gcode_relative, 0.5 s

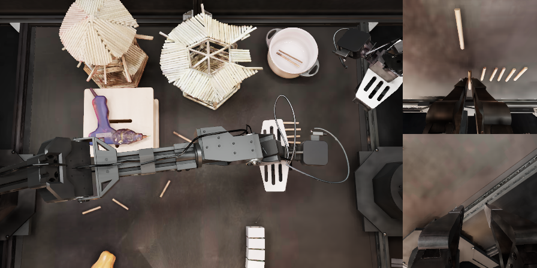R 215 -370 106, -2 -2 -100, 76 -65 -1, 25. L 74 -208 33, -1 -53 -85, 100 -1 -1, 3. Camera -2 -3 871, 16 -1 -99, -1 -100 1

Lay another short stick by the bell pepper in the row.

T1 G91 G1 X0.0 Y0.0 Z0.0 A0.0 B0.0 C0.0 S26.1
T2 G91 G1 X2.8 Y-8.7 Z-8.0 A-0.3 B-0.1 C0.6 S0.0
